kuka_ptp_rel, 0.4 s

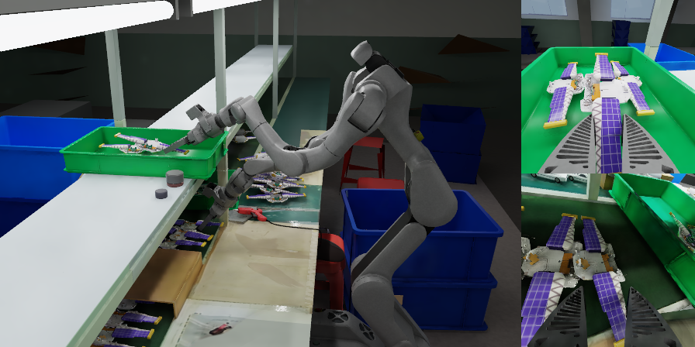R joints -30 9 -7 -61 12 -42 -40, 646 -224 35, 54 -36 -76, -29 -93 23, 75. L joints 16 -12 24 -97 -39 67 49, 731 -61 421, 85 -14 -51, -15 -99 3, 47. Camera 104 1778 1013, 14 -93 -34, -99 -15 0

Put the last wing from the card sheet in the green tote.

R: PTP_REL {A1 1.38, A2 -0.30, A3 0.14, A4 3.63, A5 -0.05, A6 2.25, A7 0.80}
R: GRIP(76.0)
L: PTP_REL {A1 -0.50, A2 0.01, A3 -0.12, A4 2.71, A5 0.09, A6 -1.02, A7 -0.54}
L: GRIP(3.0)
